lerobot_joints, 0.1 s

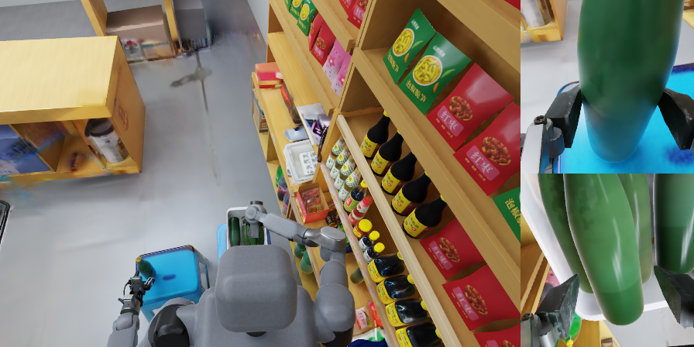R joints -5 74 -54 67 -57 24 -58, 556 5 100, 29 6 -96, 4 100 7, 69. L joints 93 -51 -33 -69 -39 -26 14, 338 534 73, 91 3 -41, 1 -100 -5, 60. Camera -122 7 1573, 56 -3 -82, -3 -100 2
{"right_j1.pos": -5.4, "right_j2.pos": 74.4, "right_j3.pos": -54.1, "right_j4.pos": 66.7, "right_j5.pos": -57.1, "right_j6.pos": 23.6, "right_j7.pos": -58.4, "right_grip.pos": 78, "left_j1.pos": 93.4, "left_j2.pos": -51.0, "left_j3.pos": -33.0, "left_j4.pos": -69.2, "left_j5.pos": -38.9, "left_j6.pos": -25.8, "left_j7.pos": 14.2, "left_grip.pos": 68}

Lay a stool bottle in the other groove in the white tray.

{"right_j1.pos": -7.5, "right_j2.pos": 73.5, "right_j3.pos": -53.1, "right_j4.pos": 71.1, "right_j5.pos": -57.6, "right_j6.pos": 12.3, "right_j7.pos": -61.9, "right_grip.pos": 80, "left_j1.pos": 93.8, "left_j2.pos": -49.6, "left_j3.pos": -32.6, "left_j4.pos": -70.9, "left_j5.pos": -34.4, "left_j6.pos": -26.9, "left_j7.pos": 12.1, "left_grip.pos": 47}
